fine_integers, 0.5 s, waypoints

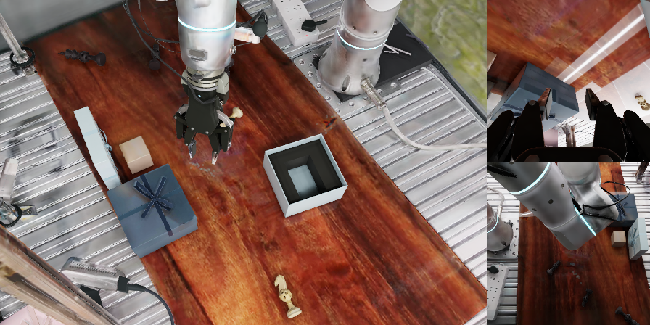R 474 101 124, 21 29 -93, -68 73 7, 44. Camera 637 550 1007, -23 -39 -89, -88 47 2
47369,10145,12390,-10176,26248,2859,4384

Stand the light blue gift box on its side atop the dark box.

35200,20556,16062,-17392,21690,4656,2435
